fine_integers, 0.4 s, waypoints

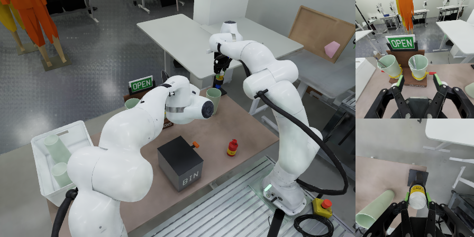R 689 -559 144, -3 3 -100, 16 -99 -3, 47. L 560 -81 247, 88 1 -48, 1 -100 0, 83. Camera -182 337 982, 59 -38 -72, -54 -84 1
68943,-55946,14395,-31023,-2555,466,4661,56019,-8136,24652,-27026,-200,-15979,8340

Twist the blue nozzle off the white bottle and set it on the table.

68952,-55976,26427,-30992,-2544,518,641,56013,-8120,24651,-27021,-202,-15989,8338
